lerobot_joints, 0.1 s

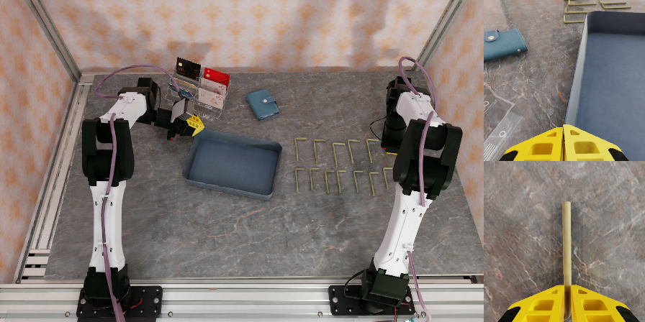R joints -13 131 103 -59 16 96, 428 -450 21, -3 -29 -96, -95 31 -7, 4. L joints 1 148 118 -57 67 88, 487 132 55, -1 -92 -38, -100 3 -3, 0. Camera -149 9 952, 50 0 -87, -1 -100 0
{"right_j1.pos": -13.1, "right_j2.pos": 131.1, "right_j3.pos": 103.2, "right_j4.pos": -59.2, "right_j5.pos": 16.3, "right_j6.pos": 95.6, "right_grip.pos": 5, "left_j1.pos": 1.0, "left_j2.pos": 147.6, "left_j3.pos": 117.6, "left_j4.pos": -56.6, "left_j5.pos": 67.5, "left_j6.pos": 88.1, "left_grip.pos": 0}

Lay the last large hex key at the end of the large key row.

{"right_j1.pos": -13.3, "right_j2.pos": 130.8, "right_j3.pos": 102.1, "right_j4.pos": -57.5, "right_j5.pos": 18.0, "right_j6.pos": 95.8, "right_grip.pos": 0, "left_j1.pos": 0.6, "left_j2.pos": 150.0, "left_j3.pos": 117.4, "left_j4.pos": -56.4, "left_j5.pos": 65.6, "left_j6.pos": 88.5, "left_grip.pos": 0}
